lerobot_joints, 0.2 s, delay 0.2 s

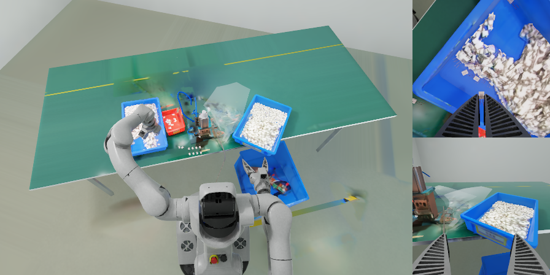R joints -129 2 8 -163 4 -16 6, 332 -256 172, 92 1 -38, 2 -100 2, 119. L joints -71 41 150 -84 83 -44 11, 597 355 93, 24 3 -97, 60 78 18, 8. Camera -187 48 1417, 48 -2 -87, -5 -100 -1
{"right_j1.pos": -128.8, "right_j2.pos": 2.4, "right_j3.pos": 8.1, "right_j4.pos": -162.9, "right_j5.pos": 4.0, "right_j6.pos": -16.3, "right_j7.pos": 6.3, "right_grip.pos": 99, "left_j1.pos": -70.8, "left_j2.pos": 40.7, "left_j3.pos": 150.4, "left_j4.pos": -83.8, "left_j5.pos": 83.5, "left_j6.pos": -44.4, "left_j7.pos": 11.1, "left_grip.pos": 7}

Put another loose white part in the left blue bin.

{"right_j1.pos": -128.8, "right_j2.pos": 2.4, "right_j3.pos": 8.1, "right_j4.pos": -162.9, "right_j5.pos": 4.0, "right_j6.pos": -16.3, "right_j7.pos": 6.3, "right_grip.pos": 99, "left_j1.pos": -62.1, "left_j2.pos": 36.3, "left_j3.pos": 150.6, "left_j4.pos": -77.4, "left_j5.pos": 84.5, "left_j6.pos": -40.5, "left_j7.pos": 10.7, "left_grip.pos": 5}
